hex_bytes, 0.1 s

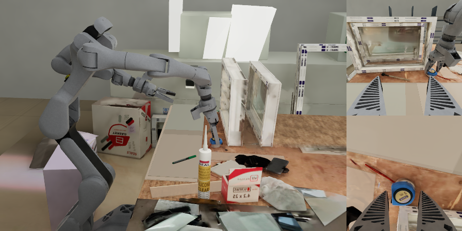R 230 800 1818, 25 97 2, -10 0 99, 81. L -2 633 2035, 93 35 -9, -10 1 -99, 119. Camera 840, 0 34 94, 100 0 0

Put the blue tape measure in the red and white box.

80080080080080080050F80080080080080080001C
